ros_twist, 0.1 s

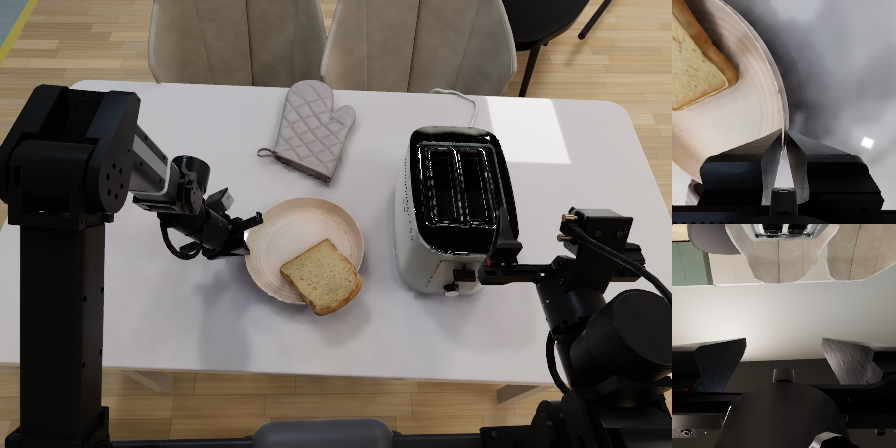R 246 -256 356, 99 -2 -11, 2 100 4, 84. L 375 140 38, 4 -44 -90, -11 89 -44, 4. Camera -7 4 791, 50 -4 -86, -5 -100 2

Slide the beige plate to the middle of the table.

right_twist: {linear: {x: 0.000, y: 0.000, z: 0.000}, angular: {x: 0.00, y: 0.00, z: 0.00}}
right_gripper: {position: 0.084}
left_twist: {linear: {x: 0.011, y: -0.028, z: -0.004}, angular: {x: -0.01, y: 0.01, z: -0.08}}
left_gripper: {position: 0.000}
